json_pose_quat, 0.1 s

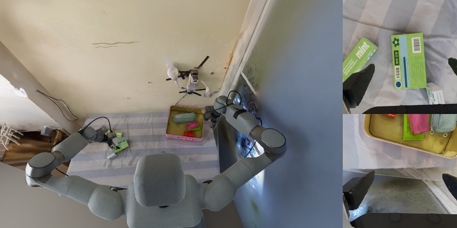R 532 -352 193, 21 1 -98, 98 3 21, 100. L 463 343 89, 16 -33 -93, -90 -43 0, 100. Camera -108 -35 1357, 53 -3 -85, -8 -100 -1
{"right": {"position": [0.532, -0.352, 0.193], "rotation": [0.072, 0.692, 0.715, 0.075], "gripper": 0.100}, "left": {"position": [0.463, 0.343, 0.089], "rotation": [0.102, 0.832, -0.523, 0.158], "gripper": 0.100}}

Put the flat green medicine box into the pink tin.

{"left": {"position": [0.463, 0.342, 0.076], "rotation": [0.101, 0.831, -0.524, 0.159]}}
